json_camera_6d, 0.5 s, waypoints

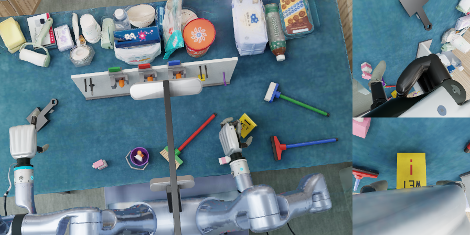R 228 41 1549, 50 -29 82, -68 -72 16, 84, tips -12 75 136, -19 149 145, -32 79 99, -43 85 79, -59 88 69. L -446 43 1450, 45 -29 84, -18 -96 -24, 105, tips 19 66 141, 27 161 141, 27 81 76, 46 85 70, 60 86 57. Camera 1591, 0 -23 -97
{"right": {"position": [0.228, 0.041, 1.549], "rotation": [-0.537, 0.635, 0.555, -0.679, -0.716, 0.162], "gripper": 0.084, "thumb": [-0.012, 0.075, 0.136], "index": [-0.019, 0.149, 0.145], "middle": [-0.032, 0.079, 0.099], "ring": [-0.043, 0.085, 0.079], "little": [-0.059, 0.088, 0.069]}, "left": {"position": [-0.446, 0.043, 1.450], "rotation": [-0.873, 0.044, 0.485, -0.179, -0.955, -0.235], "gripper": 0.105, "thumb": [0.019, 0.066, 0.141], "index": [0.027, 0.161, 0.141], "middle": [0.027, 0.081, 0.076], "ring": [0.046, 0.085, 0.070], "little": [0.060, 0.086, 0.057]}}

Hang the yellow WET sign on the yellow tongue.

{"right": {"position": [0.240, 0.034, 1.568], "rotation": [-0.537, 0.632, 0.558, -0.674, -0.720, 0.167], "gripper": 0.028, "thumb": [-0.011, 0.085, 0.128], "index": [-0.021, 0.136, 0.146], "middle": [-0.032, 0.079, 0.099], "ring": [-0.043, 0.085, 0.079], "little": [-0.059, 0.088, 0.069]}, "left": {"position": [-0.446, 0.043, 1.450], "rotation": [-0.873, 0.044, 0.485, -0.179, -0.955, -0.235], "gripper": 0.105, "thumb": [0.019, 0.066, 0.141], "index": [0.027, 0.161, 0.141], "middle": [0.027, 0.081, 0.076], "ring": [0.046, 0.085, 0.070], "little": [0.060, 0.086, 0.057]}}
